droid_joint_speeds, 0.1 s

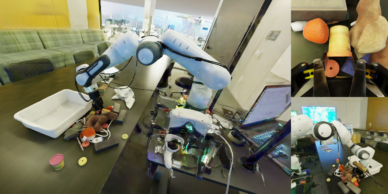R joints 9 66 -8 -70 14 110 -25, 609 52 30, -43 7 -90, -31 93 22, 50. Camera 183 647 634, 16 -83 -53, -95 -28 15

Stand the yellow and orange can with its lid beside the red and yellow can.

[0.02, -0.11, -0.02, -0.01, 0.00, -0.09, 0.01, 0.88]
